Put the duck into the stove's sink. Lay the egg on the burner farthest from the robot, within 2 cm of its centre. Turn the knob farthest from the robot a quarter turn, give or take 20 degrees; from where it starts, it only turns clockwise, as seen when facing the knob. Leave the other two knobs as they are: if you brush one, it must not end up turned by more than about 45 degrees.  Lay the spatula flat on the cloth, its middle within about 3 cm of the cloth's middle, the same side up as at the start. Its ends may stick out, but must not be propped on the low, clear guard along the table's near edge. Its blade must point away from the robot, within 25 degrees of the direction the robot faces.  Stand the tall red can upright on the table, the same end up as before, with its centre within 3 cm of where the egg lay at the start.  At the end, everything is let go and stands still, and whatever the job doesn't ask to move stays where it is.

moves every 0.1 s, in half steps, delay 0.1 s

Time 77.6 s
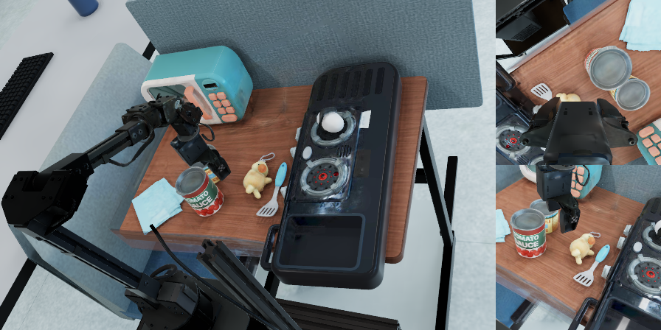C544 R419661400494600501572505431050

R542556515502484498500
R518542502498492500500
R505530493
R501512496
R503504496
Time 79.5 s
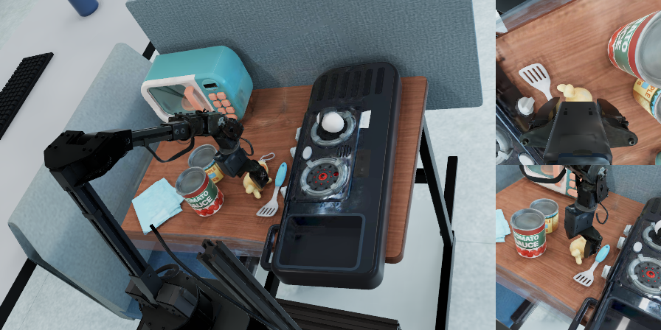C544 R424680403495600499577503436050

R498518500500498498494
R496510499498498500494
R498504502498498500488
R498502502500498500488
R498498502500498498488
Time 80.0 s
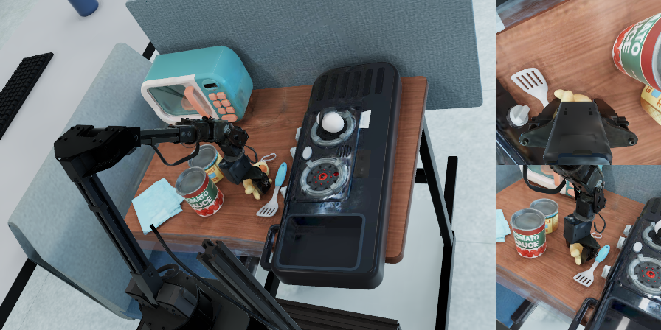C544 R424682402495600498577503436036

R498500502500498498488
R498500502500498500488
R498498502500498500488
R499486506502500498494
R502476511505500497494
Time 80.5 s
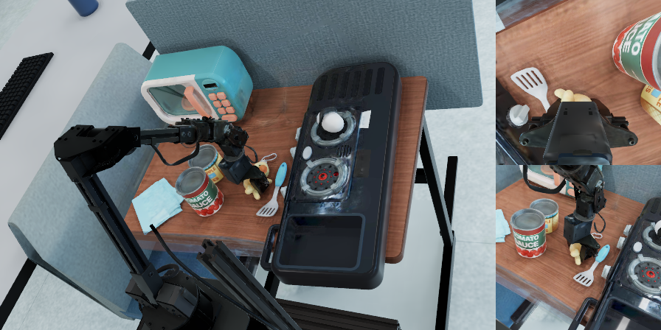C544 R424682403495600499577503436031

R505460505502500498494
R506446499500502498504
R506450499
R505462503
R504478501
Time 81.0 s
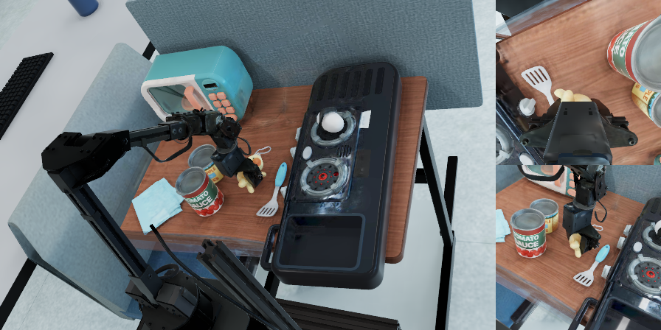C544 R424675402495600498577503437031

R504488501
R504492501
R504492501
R504492501
R502492498
R502492500
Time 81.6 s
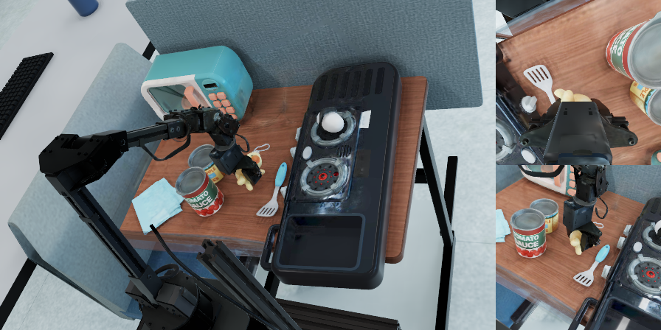C544 R424674402495600498578503437031

R502496500
hold
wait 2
R500492498
R503482496500504500500
R514472470500522500500
